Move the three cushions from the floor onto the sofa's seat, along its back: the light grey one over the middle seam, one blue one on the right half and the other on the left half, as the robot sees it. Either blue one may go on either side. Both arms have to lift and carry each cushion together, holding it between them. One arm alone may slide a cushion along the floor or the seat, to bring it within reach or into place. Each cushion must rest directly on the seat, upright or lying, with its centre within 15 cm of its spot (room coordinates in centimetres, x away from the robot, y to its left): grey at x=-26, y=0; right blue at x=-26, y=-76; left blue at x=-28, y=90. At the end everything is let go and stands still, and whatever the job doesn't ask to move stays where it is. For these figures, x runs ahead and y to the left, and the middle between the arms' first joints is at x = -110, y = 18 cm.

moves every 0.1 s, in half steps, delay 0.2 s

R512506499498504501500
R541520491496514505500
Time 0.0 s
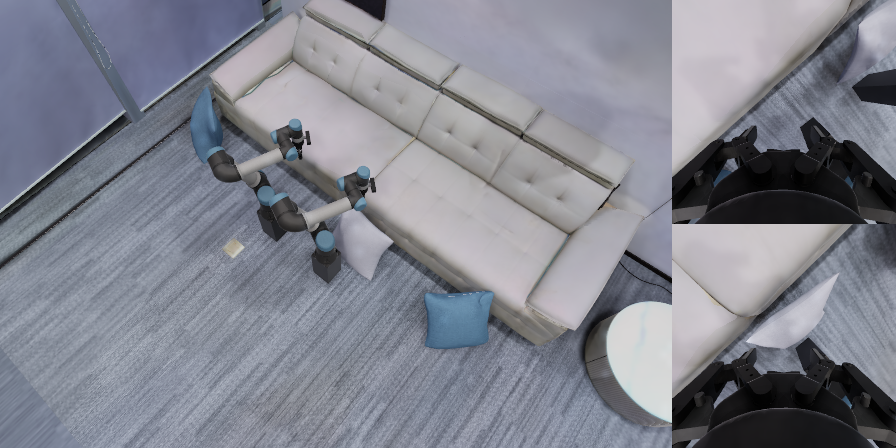C563 R531999588498600497512497401085 L435999672502600502515501401085

R584544481491528512500
R622572465487542520500
R647600445485552524500
R657622423483558528500
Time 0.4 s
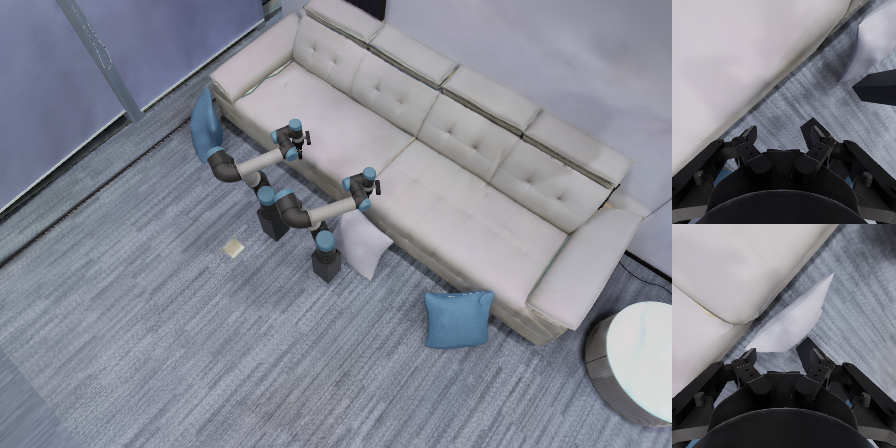C563 R543999585491599494498493400085 L435999672502600502515501401085

R654640402483560528500
R637650390482560529500
R614650385485556527500
R586638392487548525500
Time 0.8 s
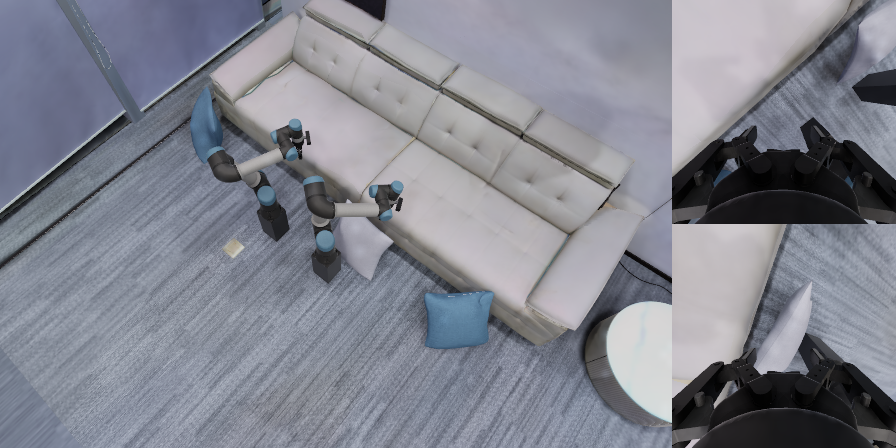C563 R571999570472595491465480409085 L435999672502600502515501401085

R558612411490536520500
R532574440494524512500
R513534470498510507500
R503510490
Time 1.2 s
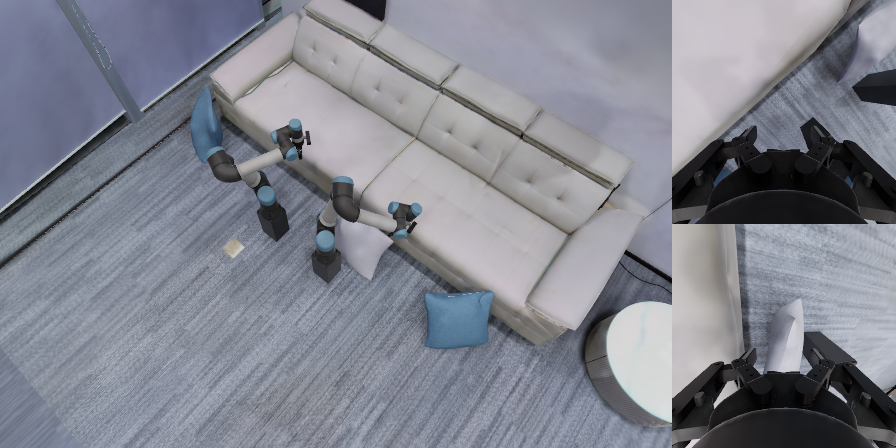C563 R583999553457590493447469421085 L435999672502600502515501401085

R496502498
R497502500
R497502500
hold
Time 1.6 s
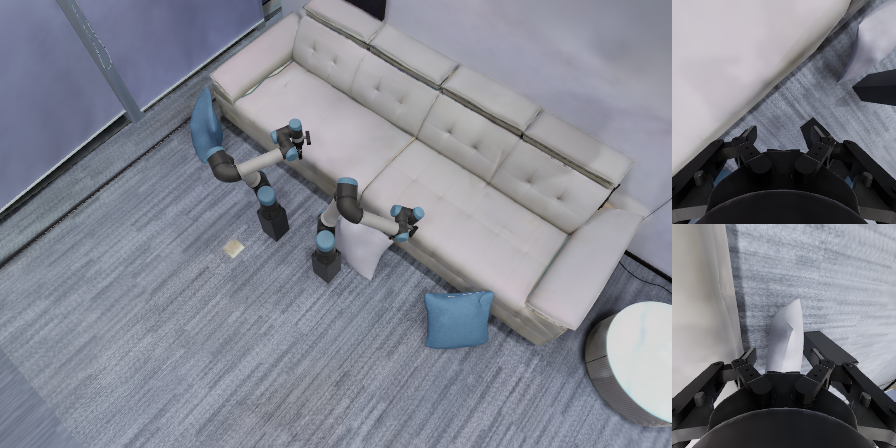C563 R584999552456590494446468422085 L435999672502600502515501401085

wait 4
L516506495497504500500
L558524481488512497500
L618552457476524495500
L671580427464534492500
L702602396457542490500
L710620367450546488500
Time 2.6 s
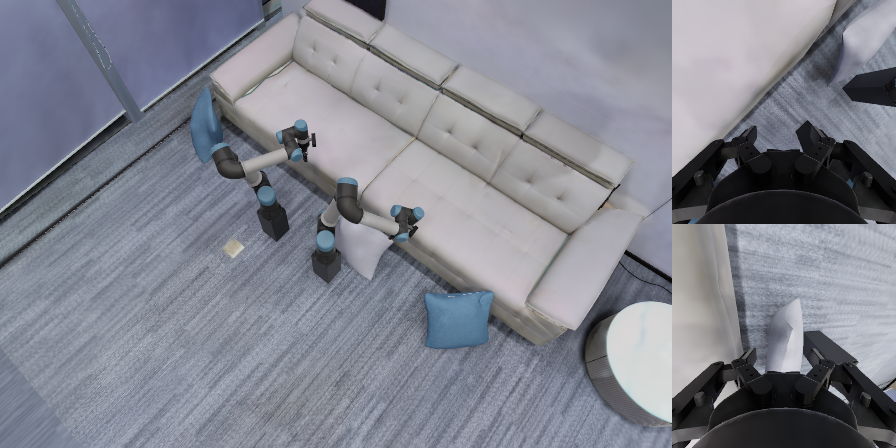C563 R584999552456590494446468422085 L452999666504599489502489401085

L702632343449548489500
L680636330447548490500
L645630331450542490500
L609616346456536491500
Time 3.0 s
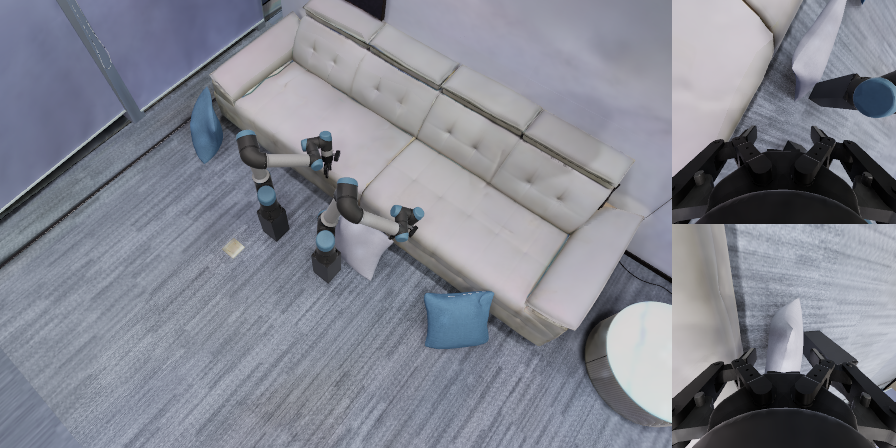C563 R584999552456590494446468422085 L489999639503590457473460413085

L574592376465526494500
L541560418479516496500
L516528462492506499500
L504508489
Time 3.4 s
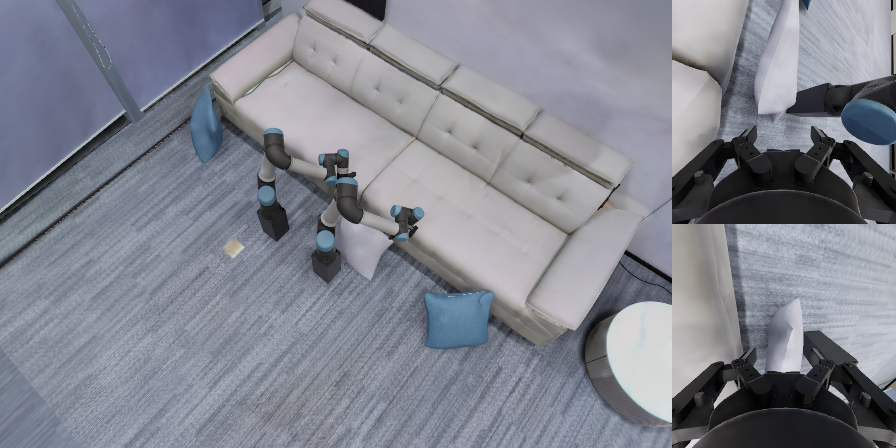C563 R584999552456590494446468422085 L505999616497578437456443431085

hold
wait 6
R496512498
R490522497
R486530495
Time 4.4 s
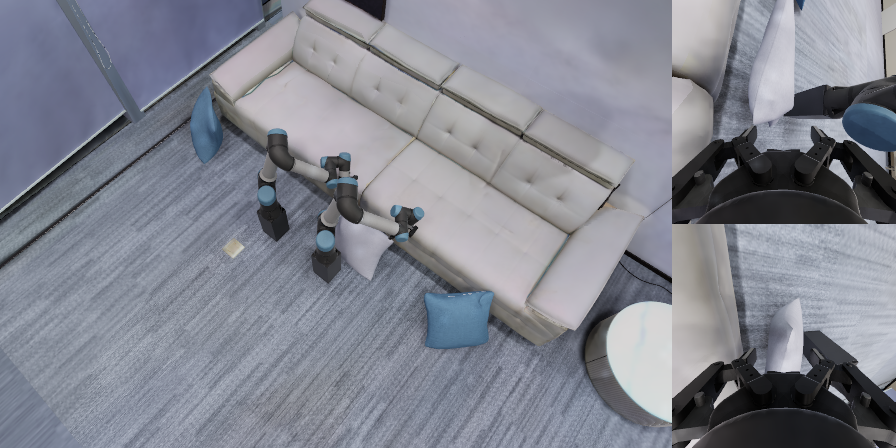C563 R584999552456590494446468422085 L505999615496578437455442432085

R488530494
R491530494
R491530494
R489530496
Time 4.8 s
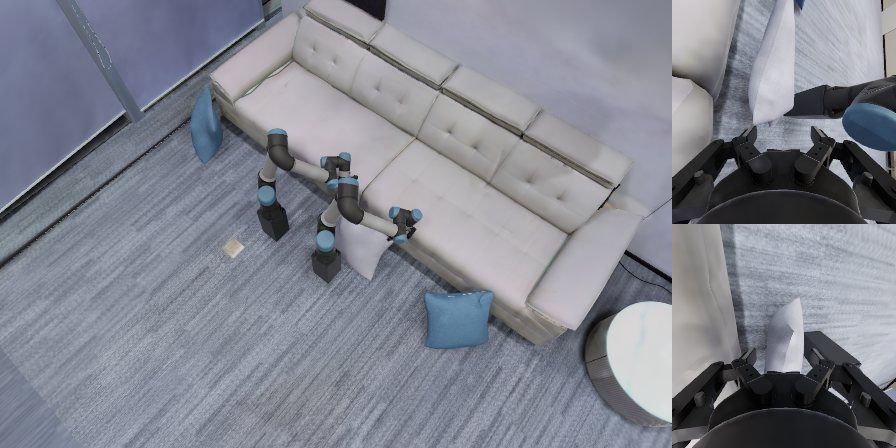C563 R581999551456590493446468422085 L505999615496578437456442432085

R488532494
R494522495
R494520495
R492522496
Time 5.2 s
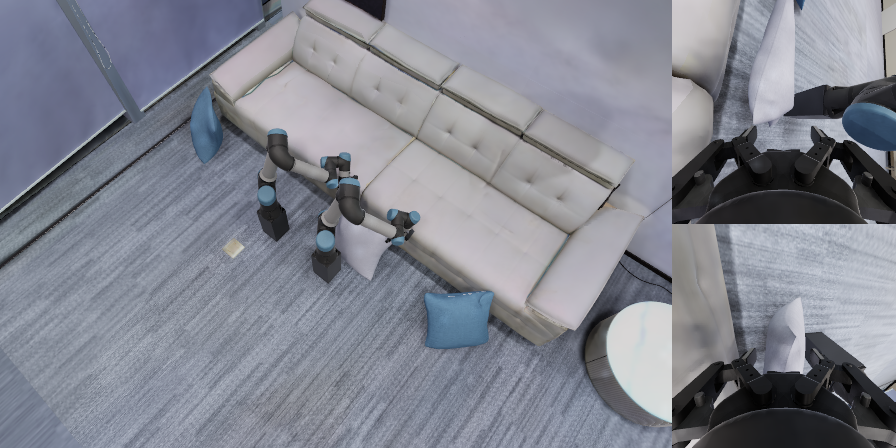C563 R579999551456590493446468422085 L505999615496578437456442432085

R490526497
R490524497
R493520498
R493518498
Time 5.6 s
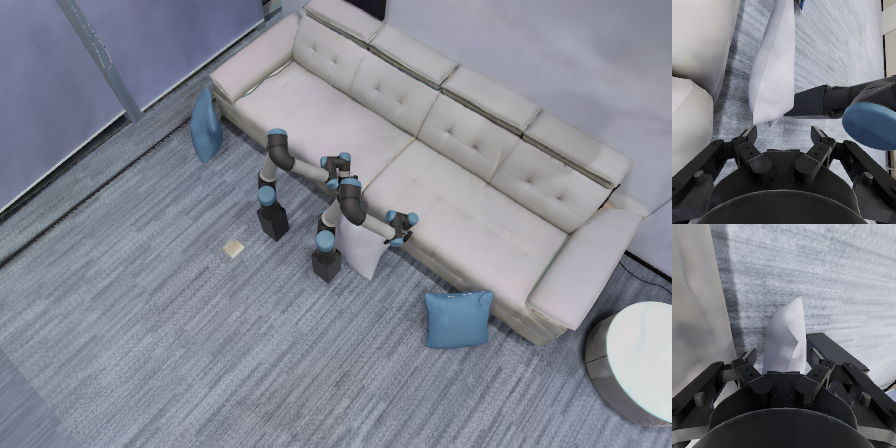C563 R577999550456590493446468422085 L505999615496578437456442432085

R496514498
R498510497500500500487
R499506498499500498487
R500502497500500497475
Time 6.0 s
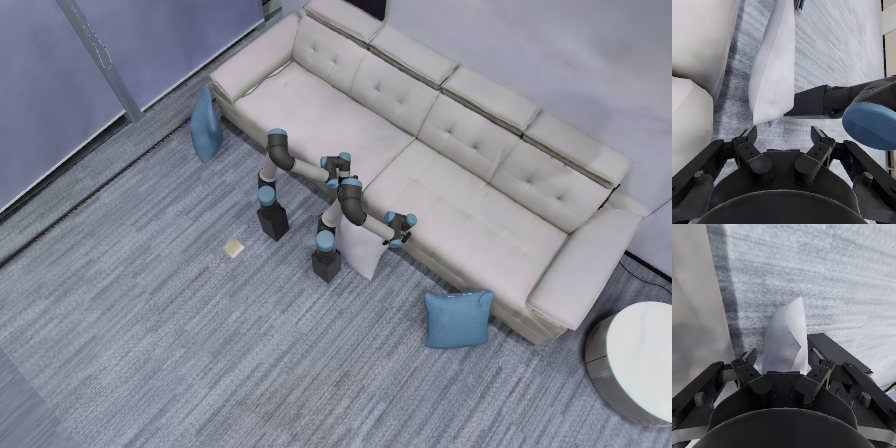C563 R576999550456589493446468422085 L505999615496578437456442431085

R502500499500500497487
R504496499502500499479
R506496501500500500491
R506496501500500500482
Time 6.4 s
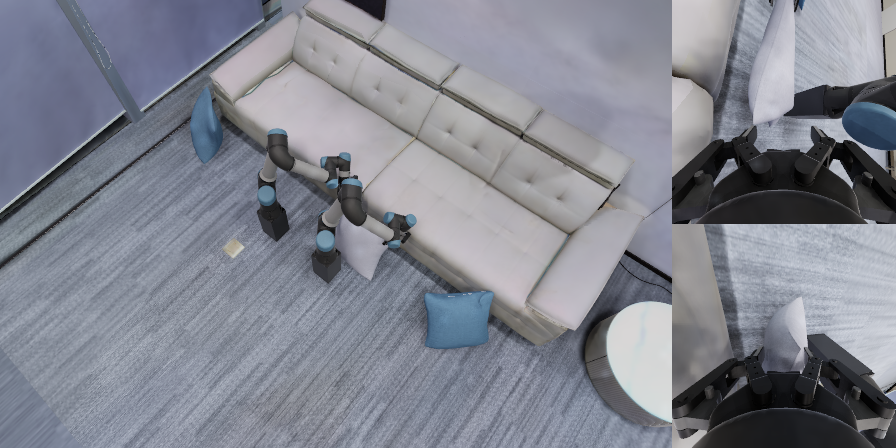C563 R575999550456590493446468422060 L505999615496578437456442431085

R504496499500500500490
R503496500500500500480
R503496500500500500485
R503496500500500500460
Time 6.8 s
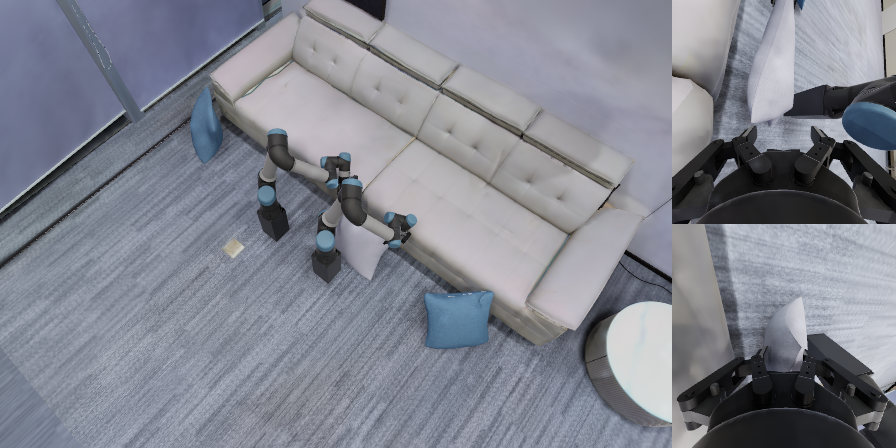C563 R576999550456590494446468422047 L505999615496578437456442431085

R503496500500500500460
R500498500500500500460
hold
hold
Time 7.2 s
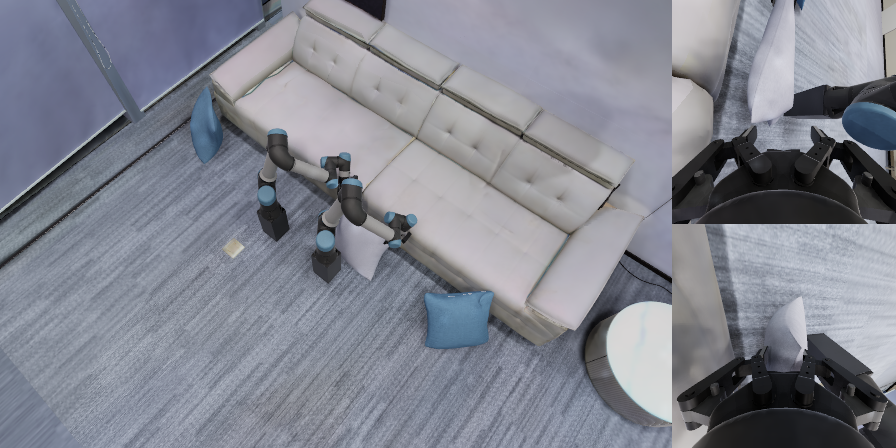C563 R576999550456590494446468422047 L505999615496578437456442431085

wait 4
R486484485505500494490
R470468470512500489490
R470468470512500489490
R481484482507500492490
R493494490
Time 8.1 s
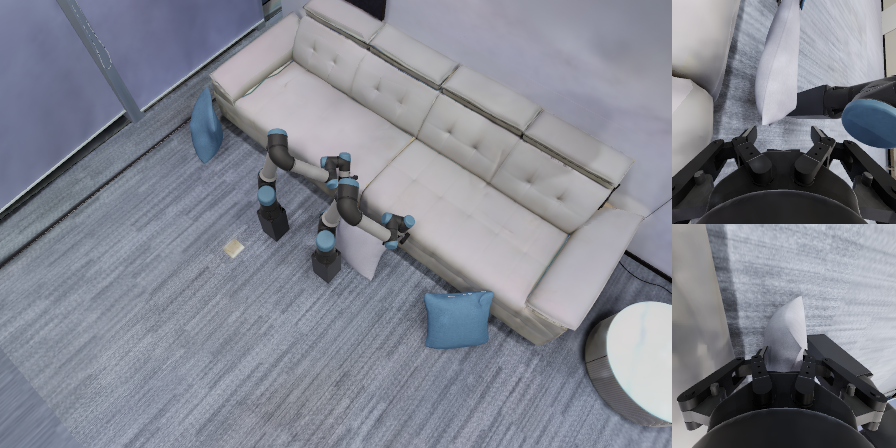C563 R572999546461592498445475421047 L505999615496578437456442431085

R493496490503500498490
R492496493
R491498494
R492498496502500499490
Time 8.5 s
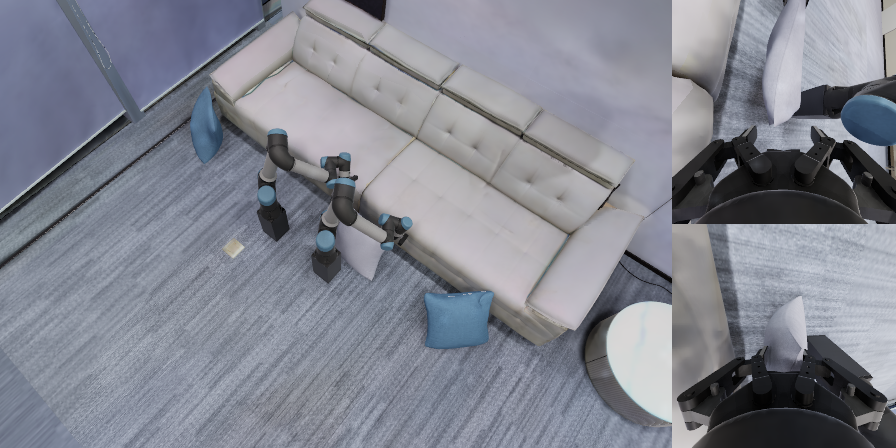C563 R571999545463593499444477420046 L505999615496578437456442431085

R492498493
R494498495503500498490
R494498495
R495500496
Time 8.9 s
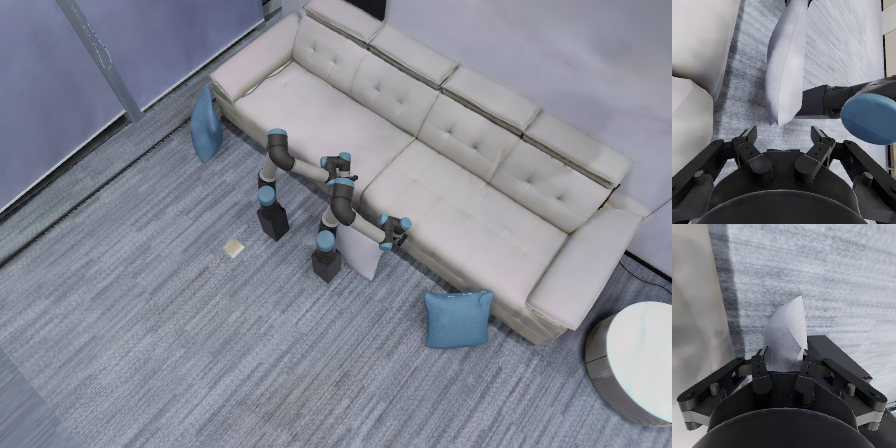C563 R570999544463593500444478420046 L505999615496578437456442431085

R495500496
R495500496502500499490
R494498495
R495500496
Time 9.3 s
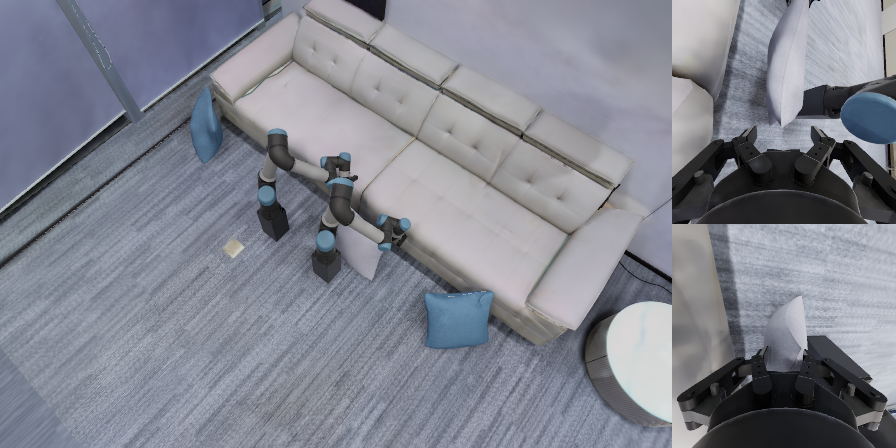C563 R570999543464593501444479420046 L505999615496578437456442431085

R495500496502502499490
R495500496
R492500496
R493500498503500500490
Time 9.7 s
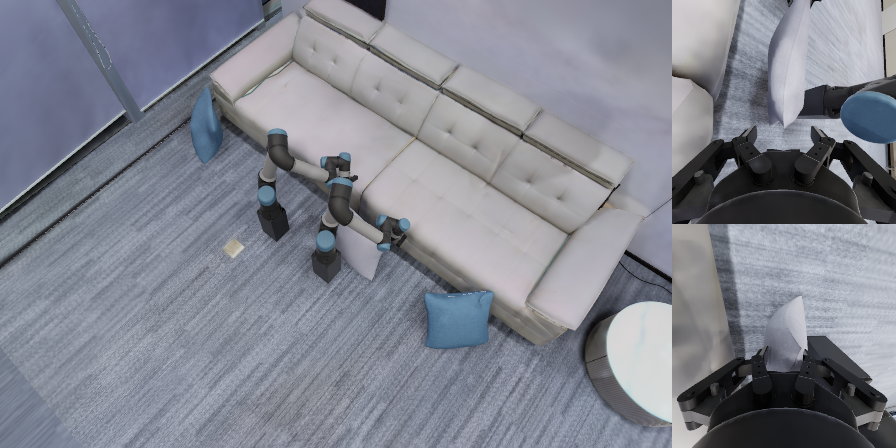C563 R569999542465594502443480420046 L505999615496578437456442431085

R493500498
hold
hold
hold
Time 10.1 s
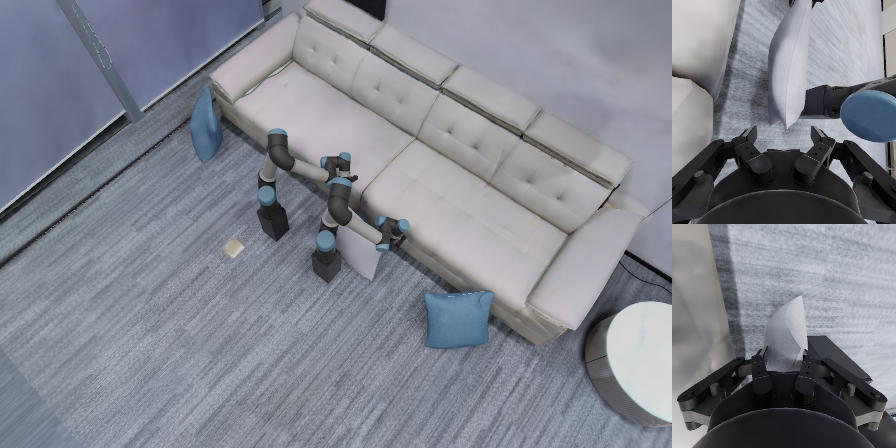C563 R568999542466594502443481420046 L505999615496578437456442431085

hold
L501508492
L502516483
L502524476
L502524476
L501524474
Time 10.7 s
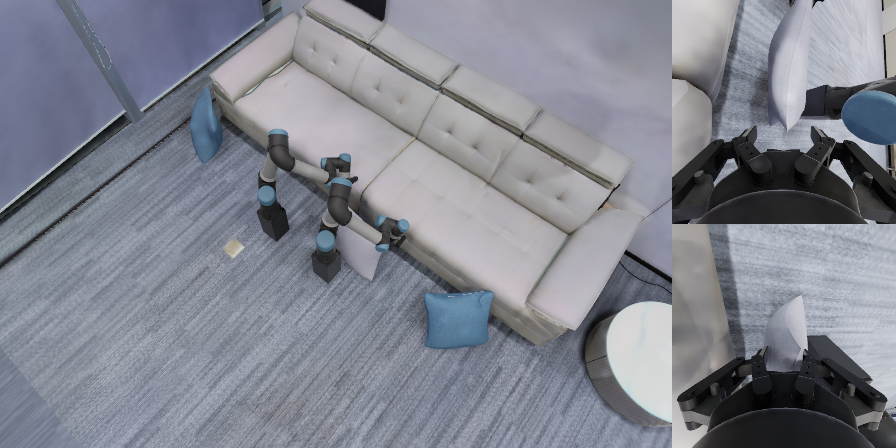C563 R568999542465594503443481420046 L506999612496578437455442431085

L502522476
L502522476
L501520479
L501518482
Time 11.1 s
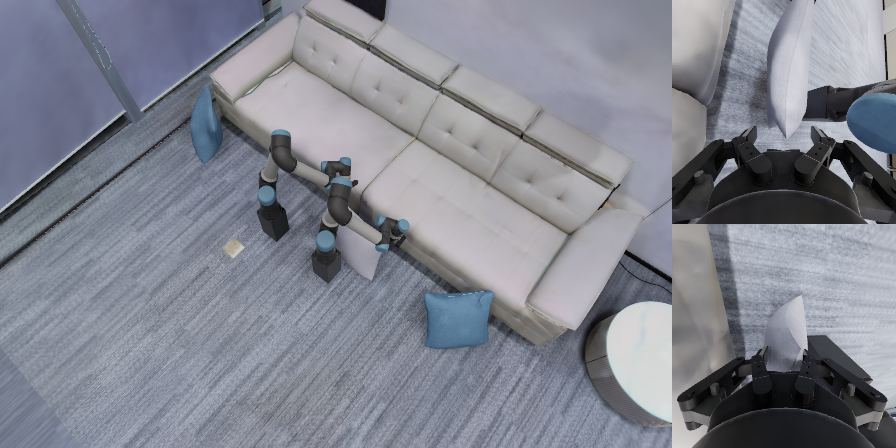C563 R568999542465594503443481420046 L506999608496578437455442431085

L498516484
L497516487
L497516487
L499516488
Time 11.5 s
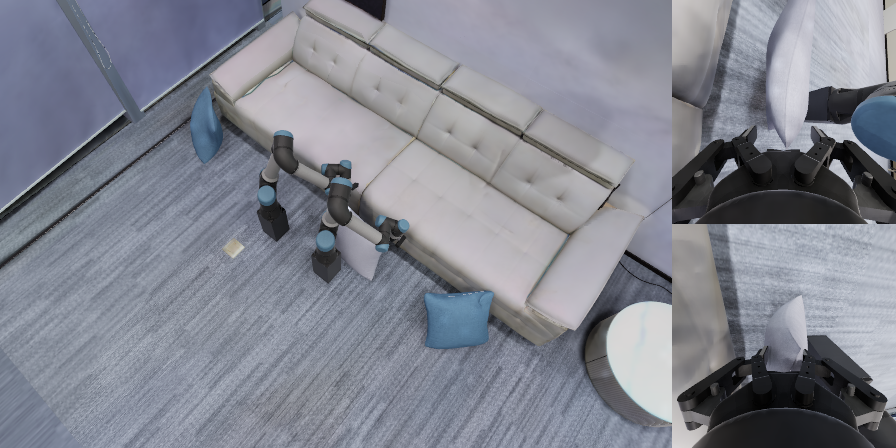C563 R568999542465594503443481420046 L506999605496578437455442431085

L499514488
L497512490
L497510490
L497508492
